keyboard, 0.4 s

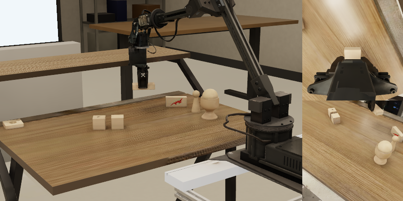R -24 281 1275, 0 100 0, -5 0 100, 28. Camera 366, 0 25 97, 100 1 0

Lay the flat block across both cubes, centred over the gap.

> a27 r8 s45 i1 x28
